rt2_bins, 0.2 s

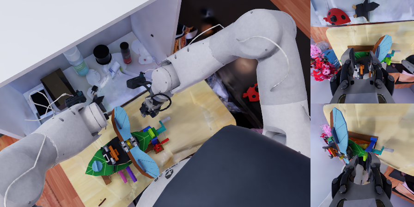R 364 -78 188, 0 43 -90, -1 -90 -43, 23. L 431 95 214, 23 -4 -97, -4 -100 4, 40. Camera 131 39 1150, 25 -17 -95, -57 -82 0

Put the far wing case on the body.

0 128 128 128 129 128 128 206 136 146 118 126 120 129 167
